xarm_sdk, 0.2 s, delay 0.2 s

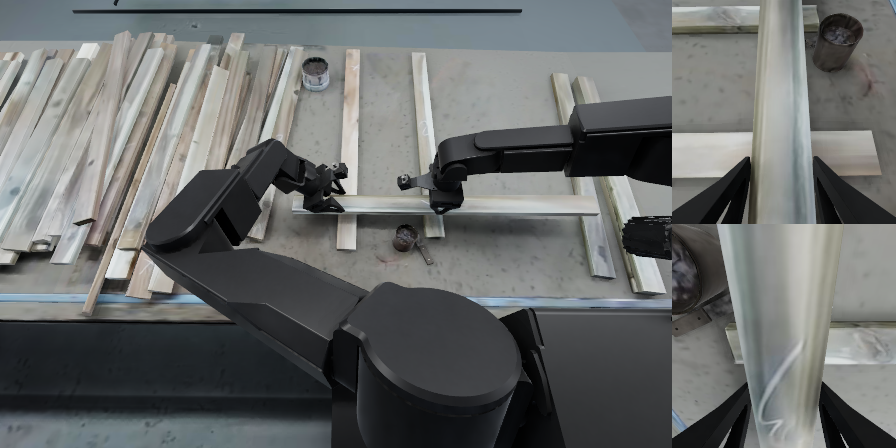R 397 33 83, -1 -10 -99, 100 -4 -1, 49. L 406 275 73, -2 -71 -70, -100 4 -1, 48. Camera -3 277 752, 45 1 -89, 1 -100 -1
right.set_servo_cartesian([397.2, 32.7, 82.7, -179.5, 6.0, 87.5])
right.set_gripper_position(413)
left.set_servo_cartesian([406.1, 275.0, 73.0, -178.9, -45.5, -93.3])
left.set_gripper_position(411)

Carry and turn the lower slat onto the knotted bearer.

right.set_servo_cartesian([391.0, 34.5, 55.2, -179.6, 6.9, 87.3])
right.set_gripper_position(47)
left.set_servo_cartesian([406.9, 276.0, 47.7, -178.9, -45.5, -93.8])
left.set_gripper_position(44)
